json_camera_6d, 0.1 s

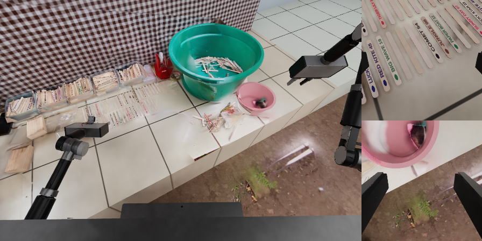R 510 -166 762, 0 28 96, 100 -1 0, 50. L -419 14 890, -1 -23 97, 100 2 2, 82. Base. Camera 855, -1 -56 -83
{"right": {"position": [0.510, -0.166, 0.762], "rotation": [-0.014, -0.960, 0.281, 1.000, -0.014, 0.004], "gripper": 0.050}, "left": {"position": [-0.419, 0.014, 0.890], "rotation": [0.026, -0.973, -0.230, 1.000, 0.023, 0.017], "gripper": 0.082}, "base": [0.000, 0.000, 0.000]}

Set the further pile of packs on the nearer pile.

{"right": {"position": [0.510, -0.167, 0.762], "rotation": [-0.014, -0.960, 0.281, 1.000, -0.014, 0.004], "gripper": 0.049}, "left": {"position": [-0.419, 0.014, 0.889], "rotation": [0.026, -0.973, -0.229, 1.000, 0.023, 0.017], "gripper": 0.082}, "base": [-0.005, 0.004, -0.020]}
